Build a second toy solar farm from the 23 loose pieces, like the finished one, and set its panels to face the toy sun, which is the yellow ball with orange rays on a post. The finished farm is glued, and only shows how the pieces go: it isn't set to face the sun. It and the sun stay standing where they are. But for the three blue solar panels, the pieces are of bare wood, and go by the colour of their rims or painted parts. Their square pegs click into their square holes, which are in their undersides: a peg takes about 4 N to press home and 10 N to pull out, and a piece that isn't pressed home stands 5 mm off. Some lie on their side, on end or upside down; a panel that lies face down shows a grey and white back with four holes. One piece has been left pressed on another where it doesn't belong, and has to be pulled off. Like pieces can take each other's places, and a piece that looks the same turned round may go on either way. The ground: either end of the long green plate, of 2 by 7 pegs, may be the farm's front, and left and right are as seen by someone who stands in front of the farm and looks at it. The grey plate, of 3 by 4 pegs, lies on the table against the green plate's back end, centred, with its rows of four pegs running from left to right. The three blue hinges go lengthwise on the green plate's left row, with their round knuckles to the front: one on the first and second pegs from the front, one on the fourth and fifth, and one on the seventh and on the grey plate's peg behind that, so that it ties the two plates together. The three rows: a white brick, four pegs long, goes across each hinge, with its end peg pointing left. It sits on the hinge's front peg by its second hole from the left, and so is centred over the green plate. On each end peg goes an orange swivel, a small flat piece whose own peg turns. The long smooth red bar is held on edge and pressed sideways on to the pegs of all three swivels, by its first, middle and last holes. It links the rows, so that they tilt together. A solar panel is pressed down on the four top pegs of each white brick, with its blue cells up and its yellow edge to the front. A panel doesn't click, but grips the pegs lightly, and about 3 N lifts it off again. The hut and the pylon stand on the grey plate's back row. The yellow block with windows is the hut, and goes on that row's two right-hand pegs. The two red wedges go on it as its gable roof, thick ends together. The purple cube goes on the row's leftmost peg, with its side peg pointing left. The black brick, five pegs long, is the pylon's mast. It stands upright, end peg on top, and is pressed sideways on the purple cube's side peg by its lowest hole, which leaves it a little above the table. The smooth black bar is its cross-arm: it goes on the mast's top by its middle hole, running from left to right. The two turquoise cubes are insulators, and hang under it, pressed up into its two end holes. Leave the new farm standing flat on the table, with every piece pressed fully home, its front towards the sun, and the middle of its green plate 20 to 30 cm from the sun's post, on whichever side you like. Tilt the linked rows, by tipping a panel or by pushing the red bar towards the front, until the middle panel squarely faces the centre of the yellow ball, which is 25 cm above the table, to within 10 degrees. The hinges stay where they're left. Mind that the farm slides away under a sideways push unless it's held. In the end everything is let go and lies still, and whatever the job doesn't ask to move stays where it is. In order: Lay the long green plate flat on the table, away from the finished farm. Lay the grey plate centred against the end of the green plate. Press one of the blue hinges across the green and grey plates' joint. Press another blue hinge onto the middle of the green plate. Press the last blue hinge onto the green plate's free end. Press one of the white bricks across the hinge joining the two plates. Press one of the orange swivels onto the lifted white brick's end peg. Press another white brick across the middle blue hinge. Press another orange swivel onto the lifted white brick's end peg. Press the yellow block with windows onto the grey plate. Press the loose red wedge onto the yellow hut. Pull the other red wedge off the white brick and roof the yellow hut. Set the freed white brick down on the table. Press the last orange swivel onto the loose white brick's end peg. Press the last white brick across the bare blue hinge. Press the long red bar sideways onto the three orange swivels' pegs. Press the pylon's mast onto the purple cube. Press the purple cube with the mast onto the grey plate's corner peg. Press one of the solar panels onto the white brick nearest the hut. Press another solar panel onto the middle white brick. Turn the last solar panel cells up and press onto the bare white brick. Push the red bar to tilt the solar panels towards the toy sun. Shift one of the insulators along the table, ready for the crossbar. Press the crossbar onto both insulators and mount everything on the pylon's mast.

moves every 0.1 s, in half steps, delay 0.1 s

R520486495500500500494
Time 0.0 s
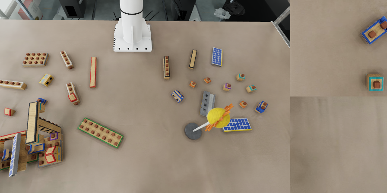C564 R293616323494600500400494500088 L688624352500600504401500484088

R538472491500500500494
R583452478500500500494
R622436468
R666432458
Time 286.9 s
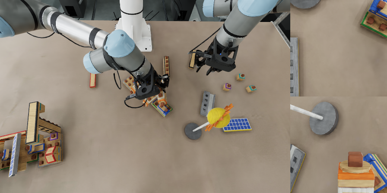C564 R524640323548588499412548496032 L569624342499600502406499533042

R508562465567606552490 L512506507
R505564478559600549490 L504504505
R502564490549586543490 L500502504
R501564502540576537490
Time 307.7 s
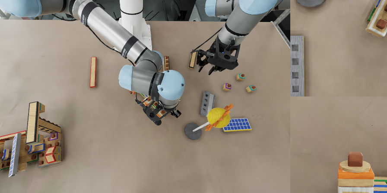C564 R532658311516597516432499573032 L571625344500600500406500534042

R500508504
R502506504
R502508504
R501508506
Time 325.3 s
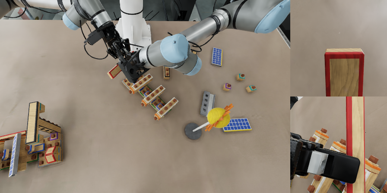C564 R483636362552570450425565512029 L475629351438571534448431550031

hold
R500500500500500500480
R500498500500500500484
R500498500500500500484
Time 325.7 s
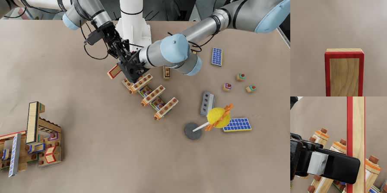C564 R483636362552570450425565512017 L475629351438571534448431550031

R500500500500500500484 L500498500500500500514
L500498500500502500512
L500498500500502500512
L500500500500502500512
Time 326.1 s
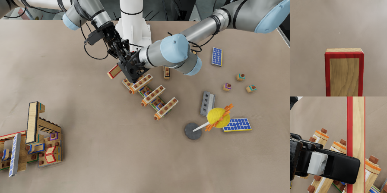C564 R483636362552570450425565512017 L475629351438571534448431550033

L514484493500500500509
L528470484
L543452475
L558442468
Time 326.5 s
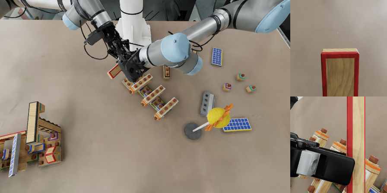C564 R483636362552570450425565512017 L476627350438571534449431550043

L558454472498498505486
L557468480494498512486
R503516516499496498490 L562506495488498526486
R506534531496492497490 L568540508484498536490
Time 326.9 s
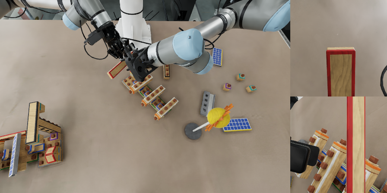C564 R483636362552570450425565512017 L482621347436570533450430551037

R516554561491476491490 L580568528478496551500
R522572587484462485490 L591588547473496559500
R532552604472434474490 L596576585467496571500
R539530614460412463490 L600556612465494579500
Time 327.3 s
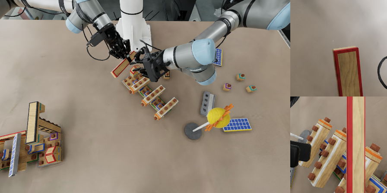C564 R485641367558566453426568504017 L491627350424559527463427557029

R543492613453392456490 L595520630466494578500
R543462608447380450490 L587488640469494575500
R538442597447380450490 L575472630475496563500
R532432586448386452490 L565464618479496554500
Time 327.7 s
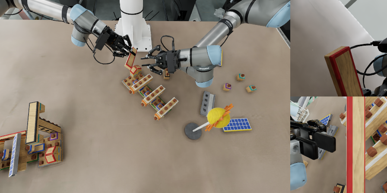C564 R491642381584548473445576465017 L501632364408536518485428568029

R527434576455400457490 L552472590484498541500
R523438567460414463490 L543480571488498530500
R519448553468434471490 L529488546493498519500
R514458544476448478490 L518494529496500511500
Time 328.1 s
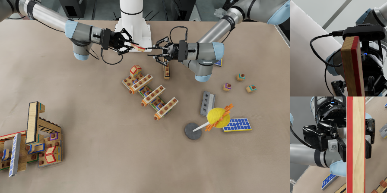C564 R495634390596529505482573434017 L508628375403519515498432573029

R510472531484466485490 L511498515498500505500
R507482519491480491490 L506500508
R502490510496490495490 L504500505
R500496504 L504502503
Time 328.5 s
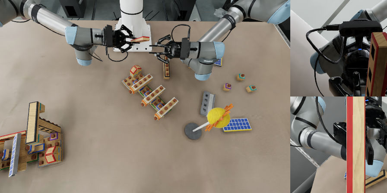C564 R496630394595523519498568427017 L509628378402516515500433574029

hold
hold
hold
hold
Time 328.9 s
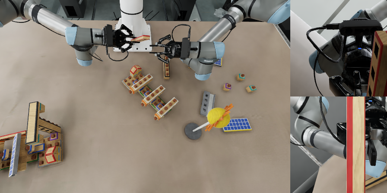C564 R496629395595522521500568427017 L510628378402516515500433574029

hold
L502486510
L504472522
L488450530
L472432535
L455438530
L441450524
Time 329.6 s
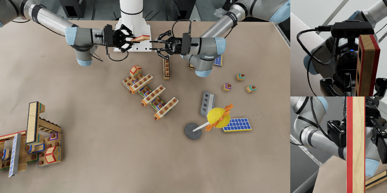C564 R496629395595522521500568426017 L509623381402516515500432574029

L435470518
L435486513
L441494511
L449500509
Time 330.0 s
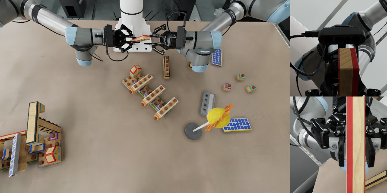C564 R496629395595522520500568426017 L502619384402516515500432574029

L463500506
L477500502
L487502502
L493502499
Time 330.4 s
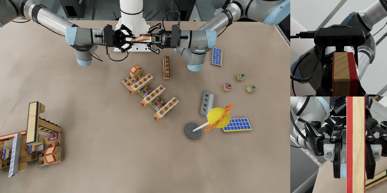C564 R496630395595522520500568426017 L497619385402516515500433574029

L496500500
hold
L497500499500500500471
L500500500500500500471
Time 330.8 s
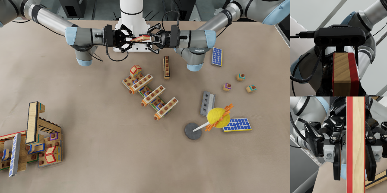C564 R496630395595522520500568427017 L496619385402516515500433574029

L500500500500500500471
hold
L500500500500500500484
L500500500500500500484
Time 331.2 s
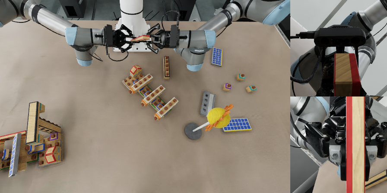C564 R496630395595522520500568427017 L496619385402516515500433574016

R500500500500500500514 L500500500500500500484
R500500500500500500508
R500500500500500500508
R500500500500500500508
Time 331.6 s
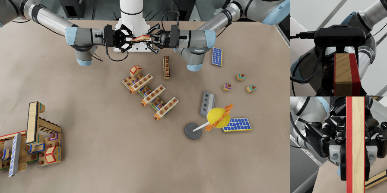C564 R496630395595522520500568427017 L496619385402516515500433574016

R494500501500500500507
R487502502
R487502502
R489502501
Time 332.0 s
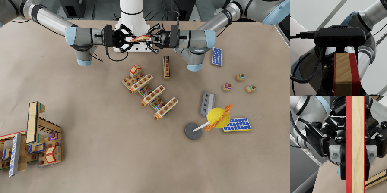C564 R496630395595522520500568427025 L496619385402516515500433574016

R494502501
hold
R498500501500500500476
R500500500500500500476
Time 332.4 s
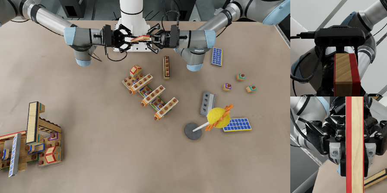C564 R495630395595522520500568427025 L496619385402516515500433574016

R500500500500500500476
hold
R500500500500500500484
R500500500500500500484
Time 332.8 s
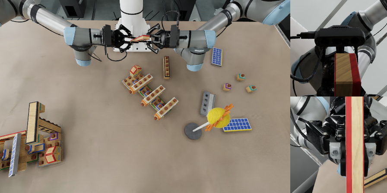C564 R495630395595522520500568427017 L496619385402516515500433574016

R500500500500500500484 L500500500500500500514
L500500500500500500511
L500500500500500500511
L500500500500500500511
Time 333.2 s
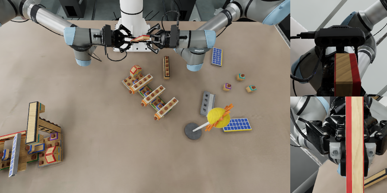C564 R495630395595522520500568427017 L496619385402516515500433574020

L522496496
L544492495
L574486489503498501522
L601478483505496502522
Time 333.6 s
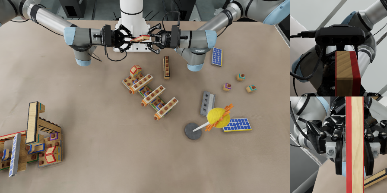C564 R495630395595522520500568427017 L498619385402516515500432574027

R499480489 L606478472528478502522
R498458477498498501490 L605478461551460505522
R480440448495492509490 L592490443577438508509
R462426421493486517490 L581500428597422509500
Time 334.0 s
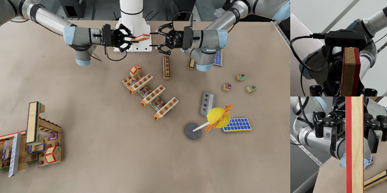C564 R495628394595523521500568426017 L510617382401514509495425567049

R439446400497482535490 L566516420610412512500
R422470387501480548490 L555528412617406513500
R415500387523496571490 L546540407621404511500
R413522391541516591490 L539548406621402513500
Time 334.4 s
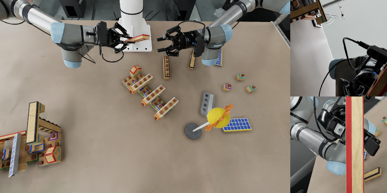C564 R489622383590534526497566425017 L518618373403513480482405524050

R421536400556544604490 L534556404621402513500
R427544406564566611490 L530562404621400513500
R436546413563588609490 L523568405621400511500
R443548418561602604490 L519572405621400511500
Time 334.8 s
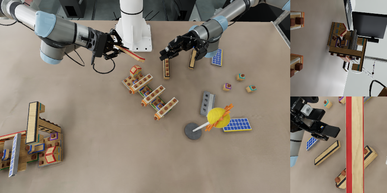C564 R480625371574563526460571442017 L522625361416527453488406467050

R451546421554616599490 L514578405621400511500
R457546423548626590490 L511584406621400511500
R467542425541634582490 L505588404621400511500
R472542427533640575490 L500594407621400511500
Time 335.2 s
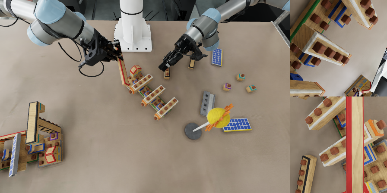C564 R475631361551585514416553488017 L523634350437552443514435425050

R480540430527646567490 L496596413613406510500
R486536429521650559490 L493598419606410509500
R492534428515654550490 L490598432592424507500
R499532428511656546490 L483596442578434505500
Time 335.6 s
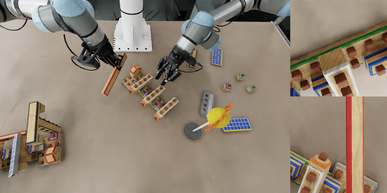C564 R472636352529596502415525546017 L522646340455576453547476415050

R503534428506658539490 L480586454555454503500
R509534427501660535490 L479576461534470502500
R518532425499660529490 L481562469518482500500
R523532423495662527490 L481552474509490500500
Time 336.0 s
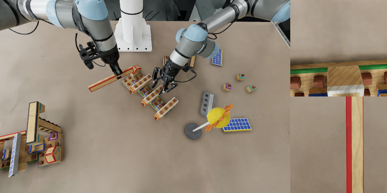C564 R472641343509599493458510590017 L519657334462586465565498424050

R531534421495660522490 L487536482504496500500
R536534418493658519490 L491522486
R548538415496646511490 L495512494
R555540412498634505490 L498504496
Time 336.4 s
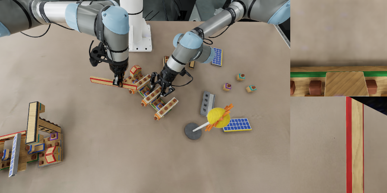C564 R476645334493599491522510597017 L518662332463587467567500426050

R573556412506604493490
R588570411511580481490
R589580431511554477490
R583586451509536478490
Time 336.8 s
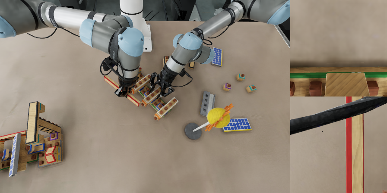C564 R484652324491600496564509576017 L517663331463587467567500426050

R563574474507522483490 L501498497498500501460
R547564491504514489490 L501500497498500501460
R530542497502508495490 L499500498500500500460
R519528502
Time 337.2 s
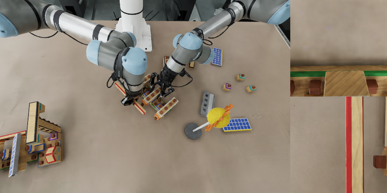C564 R492661319499600500573501568017 L517662331463587467567500426043

R512514503 L502502499500500500465
R508506503 L501502502500500500468
R505502502 L501502502500500500468
L501502502500500500468
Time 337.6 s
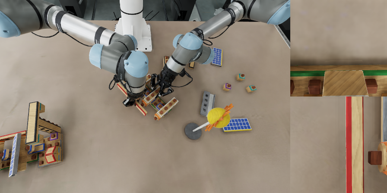C564 R493663320499600500574500567017 L517662331463587467567500426032

hold
hold
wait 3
R476494496488498503490
R453486494477498507490
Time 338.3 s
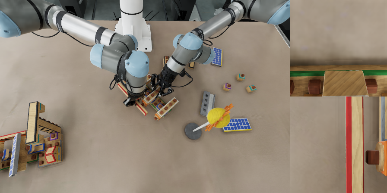C564 R494663320499600500574501567017 L517662331463586466567500426032

R413474486457496512490
R381468479440496518490
R374466469433496521490
R373466461431496522490
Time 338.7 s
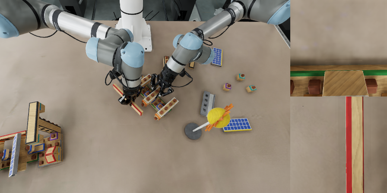C564 R486661318495599485573514567017 L517662331463586466567500426032

R413474453448498516490
R454484446468498511490
R522500448498502501490
R579514451525502492490
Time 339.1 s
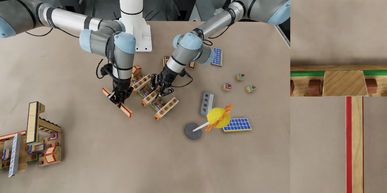C564 R475658313489592463570534563017 L517662331463586466567500426032

R622524459547504487490
R649528469562504481490
R646526481562504481490
R636522488558504481490
